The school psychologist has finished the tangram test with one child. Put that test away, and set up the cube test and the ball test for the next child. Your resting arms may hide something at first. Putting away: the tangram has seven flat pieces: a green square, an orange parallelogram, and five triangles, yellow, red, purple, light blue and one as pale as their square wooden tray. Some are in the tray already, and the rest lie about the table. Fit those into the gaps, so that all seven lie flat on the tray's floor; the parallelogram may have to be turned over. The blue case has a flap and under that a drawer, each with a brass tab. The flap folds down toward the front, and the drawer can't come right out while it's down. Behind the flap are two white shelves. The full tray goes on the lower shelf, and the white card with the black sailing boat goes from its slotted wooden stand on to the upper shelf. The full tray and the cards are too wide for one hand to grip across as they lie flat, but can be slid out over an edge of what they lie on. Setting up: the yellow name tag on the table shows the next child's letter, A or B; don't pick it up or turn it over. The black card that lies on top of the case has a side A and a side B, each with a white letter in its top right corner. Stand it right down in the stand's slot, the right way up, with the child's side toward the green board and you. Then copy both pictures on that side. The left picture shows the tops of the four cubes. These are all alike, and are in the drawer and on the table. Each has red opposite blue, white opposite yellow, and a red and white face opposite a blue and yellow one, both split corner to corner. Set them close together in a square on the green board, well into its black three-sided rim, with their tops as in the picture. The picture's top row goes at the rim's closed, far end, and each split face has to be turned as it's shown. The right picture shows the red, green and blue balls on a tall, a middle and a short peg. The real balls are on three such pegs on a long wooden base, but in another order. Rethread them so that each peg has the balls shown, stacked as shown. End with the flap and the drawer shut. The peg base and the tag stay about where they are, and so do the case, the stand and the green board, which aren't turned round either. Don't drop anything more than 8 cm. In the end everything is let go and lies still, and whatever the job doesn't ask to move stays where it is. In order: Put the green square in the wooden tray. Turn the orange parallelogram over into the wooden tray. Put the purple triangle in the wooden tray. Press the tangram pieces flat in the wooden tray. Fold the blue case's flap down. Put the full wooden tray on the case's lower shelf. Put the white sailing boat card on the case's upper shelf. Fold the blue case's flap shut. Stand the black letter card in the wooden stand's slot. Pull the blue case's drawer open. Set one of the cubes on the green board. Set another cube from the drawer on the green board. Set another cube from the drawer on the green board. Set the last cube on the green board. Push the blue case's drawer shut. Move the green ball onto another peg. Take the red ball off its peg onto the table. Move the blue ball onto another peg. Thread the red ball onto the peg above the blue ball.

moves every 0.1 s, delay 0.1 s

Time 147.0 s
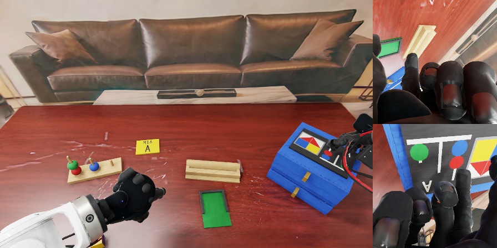C543 R601611345432567531427440468024e617543236 L477622310526594522555467577040e410595201

R503502501498504503500
R501501500
R499502499
hold
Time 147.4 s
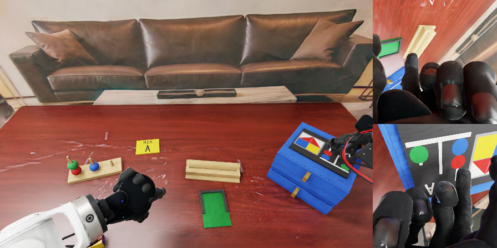C543 R602611345431564533428436473024e616544237 L477622310526594522555467577040e410595201

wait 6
R500503499
R500505499
R500506499
R501506500
R501506500
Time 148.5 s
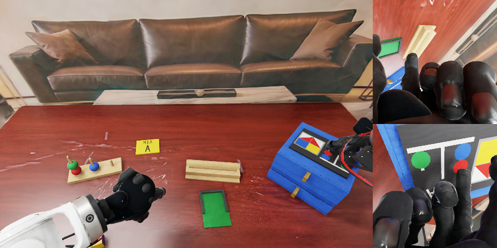C543 R602613345431564533428436473024e616544237 L477622310526594522555467577040e410595201

R501506500
R500506500
R501507500
R500507500
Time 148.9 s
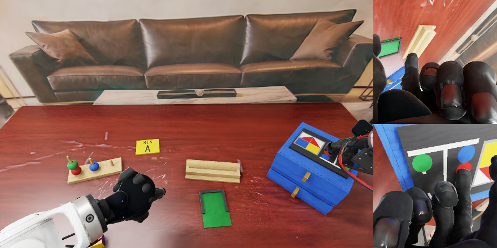C543 R602615345431564533428436473024e616545238 L477622310526594522555467577040e410595201

R500500500
R500500500500500500500
hold
hold
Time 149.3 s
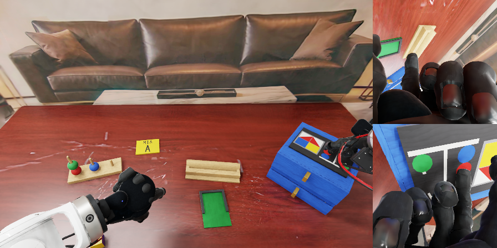C543 R602615346431564533428436473025e616545238 L477622310526594522555467577040e410595201

hold
hold
R503502497
R505503495499500500500
R509504491
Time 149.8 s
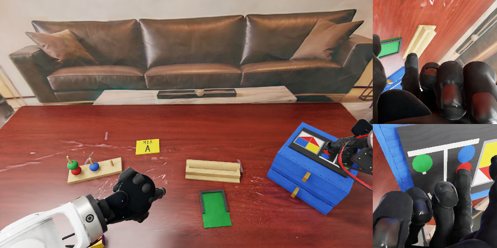C543 R602615345431564533428436472025e616545237 L477622310526594522555467577040e410595201

R513504487
R515504485
R514505484
R512505486
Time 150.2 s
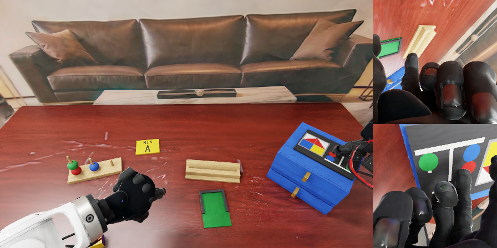C543 R606615342431564534428437472025e618544234 L477622310526594522555467577040e410595201

R511505487
R509506488
R506506491
R505506492
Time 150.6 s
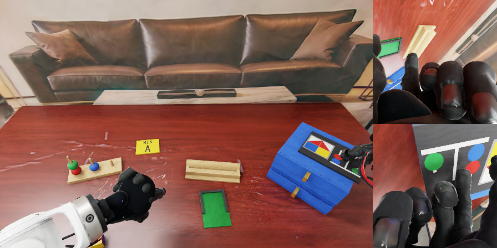C543 R610615339431564534428437472025e619543231 L477622310526594522555467577040e410595201

R506506491
R507506490
R507506490
R507506490
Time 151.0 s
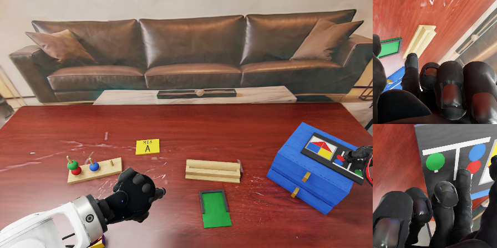C543 R611615337431564534428437471025e620542229 L477622310526594522555467577040e410595201

R505506492
R503506494
R502506495
R502506495
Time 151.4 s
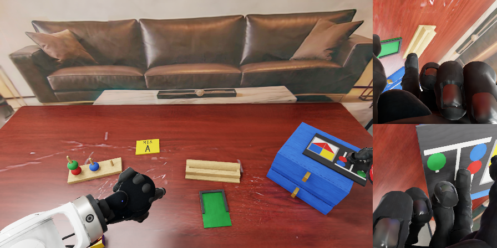C543 R612615336431564534428437471025e620542228 L477622310526594522555467577040e410595201

R502506495
R502506495
R502506495
R502506495
R504507493496500499500
R505509492495501499500
R507509491496501499500
R508509489497501499500
R510509488497501500500
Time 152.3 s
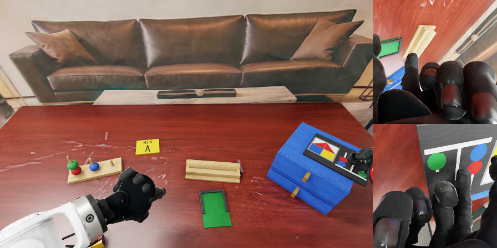C543 R613615336431564532428437472025e620541228 L477622310526594522555467577040e410595201

R508509489497501500500
R506509491497501499500
R505509491497501499500
R505509492497501499500
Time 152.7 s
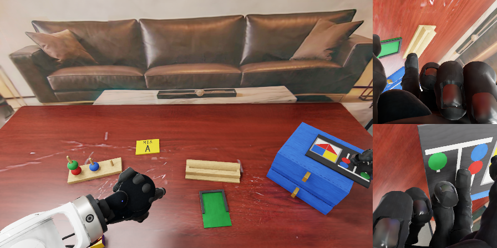C543 R614615335431564532428436472025e621541227 L477622310526594522555467577040e410595201

R504509492497501499500
R504509492
R504509492
R504509492
R504509492
R504497490
R504486488497501500500
R504483479498501502500
R502483472500501504500
